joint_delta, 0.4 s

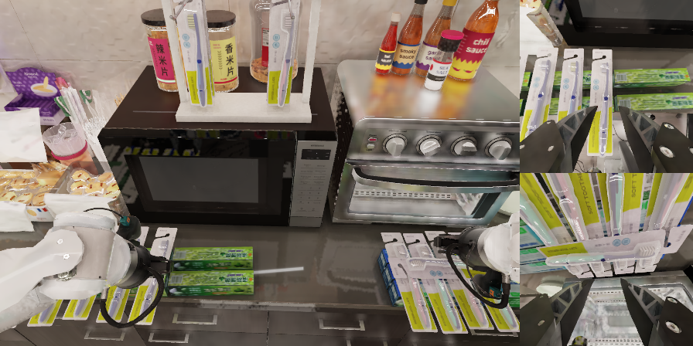R joints 1 -6 -4 -99 -64 -46 33, 502 -429 116, 57 -6 -82, 12 99 2, 41. L joints 22 -22 -22 -126 -147 30 78, 418 206 100, 45 -2 -89, 3 -100 3, 34. Camera 82 -42 696, 74 5 -68, 6 -100 0

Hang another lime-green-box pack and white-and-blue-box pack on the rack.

R513478513563739525636493 L500500500500500500500501
